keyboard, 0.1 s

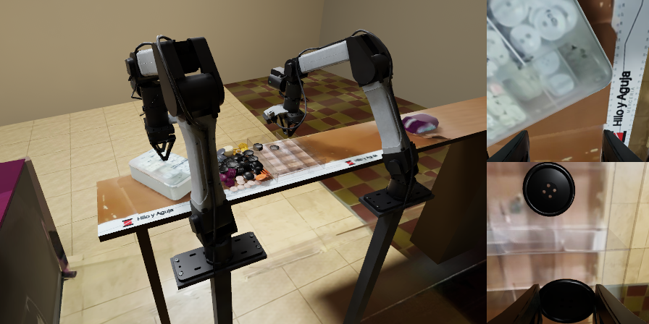R 163 517 1002, -5 100 6, -40 -8 91, 35. L -224 436 720, 0 100 -1, 39 -1 -92, 47. Camera 578, 0 55 84, 100 0 0

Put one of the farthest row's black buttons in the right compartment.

R> f3 x7
